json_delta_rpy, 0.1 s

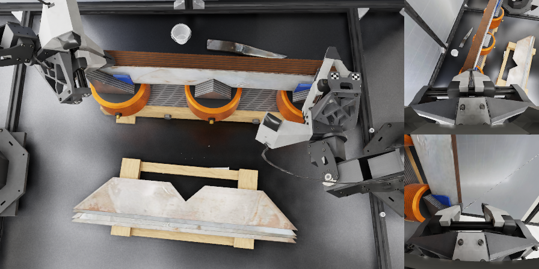R 151 -232 230, 98 -7 -16, 16 1 99, 55. L 173 151 212, 25 -63 -73, -96 -28 -9, 0. Camera -129 -23 805, 26 1 -97, -1 -100 -1

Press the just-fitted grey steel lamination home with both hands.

{"right": {"position": {"x": -0.1, "y": 0.1, "z": -2.0}}, "left": {"position": {"x": 0.1, "y": -0.3, "z": -2.2}, "rotation": {"roll": -0.2, "pitch": 0.0, "yaw": 0.2}}}
